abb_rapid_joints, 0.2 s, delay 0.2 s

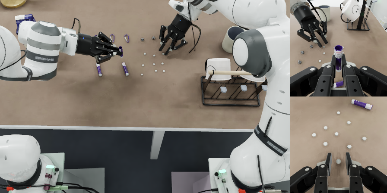R joints 6 37 9 -92 34 97 -137, 505 -108 23, -57 50 -65, 66 76 0, 29. L joints 3 -6 -25 -145 -92 120 135, 422 76 134, 6 -91 -40, -100 -6 0, 12. Camera -146 -27 998, 40 0 -91, 2 -100 1
T_ROB_R: MoveAbsJ [6.1,37.0,9.4,-92.4,34.4,97.3,-137.3], vmax, fine, tool0;
T_ROB_R: g_MoveTo 29.5;
T_ROB_L: MoveAbsJ [3.4,-5.9,-25.2,-145.0,-91.5,119.8,134.7], vmax, fine, tool0;
T_ROB_L: g_MoveTo 12.2;

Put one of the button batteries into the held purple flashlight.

T_ROB_R: MoveAbsJ [6.3,37.9,9.3,-92.8,34.4,98.5,-137.7], vmax, fine, tool0;
T_ROB_R: g_MoveTo 28.7;
T_ROB_L: MoveAbsJ [3.4,-5.8,-25.2,-145.0,-91.5,119.8,134.7], vmax, fine, tool0;
T_ROB_L: g_MoveTo 0.0;
